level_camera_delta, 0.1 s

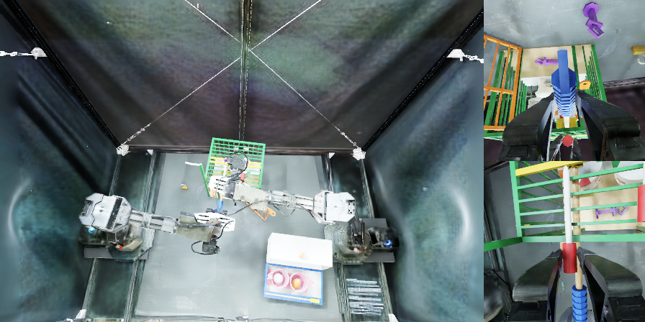R -55 1015 384, -26 86 45, 93 35 -13, 14. L -69 1054 289, 7 86 50, -99 1 13, 20. Camera 1234, 2 90 44, 100 -2 0

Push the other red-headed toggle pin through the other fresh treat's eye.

R500500501500500500486 L499497497499500499480
